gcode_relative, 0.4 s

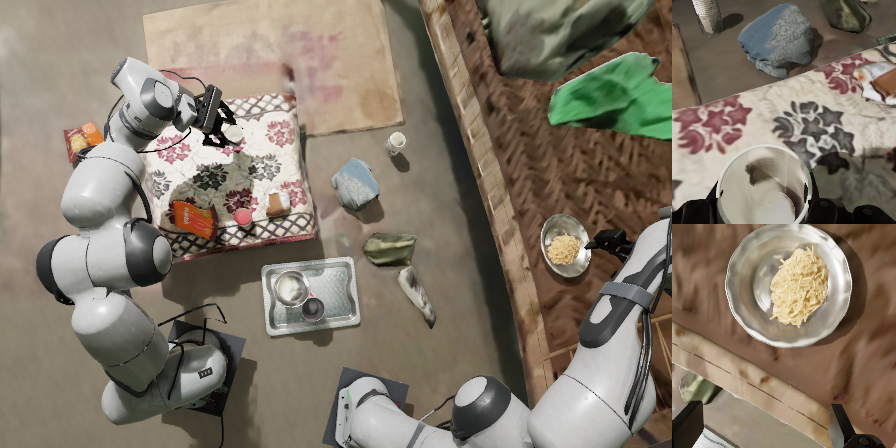R 536 -579 592, 0 0 -100, -52 -85 0, 85. L 651 359 241, 4 -71 -70, -100 -6 1, 49. Camera 289 115 1386, 17 -10 -98, 28 -95 15

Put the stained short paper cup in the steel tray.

T1 G91 G1 X0.0 Y0.0 Z0.0 A0.0 B0.0 C0.0 S85.9
T2 G91 G1 X-0.1 Y-0.4 Z-0.1 A0.0 B0.0 C0.0 S48.9
